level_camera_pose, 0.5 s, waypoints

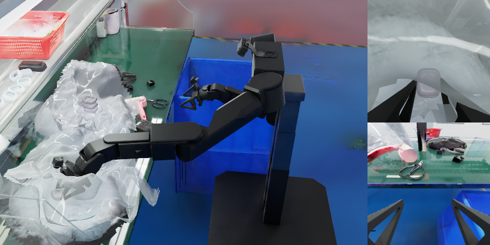R 2 1103 1809, -91 39 14, 14 -1 99, 99. L -397 965 1007, -66 65 -39, -52 -2 85, 47. Camera 1107, 0 56 83, 100 0 0
R500776702409539514514499599099 L401741502434565461448498585047

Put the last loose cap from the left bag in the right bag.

R500776702409539514514499599100 L402728504434564462448498585043
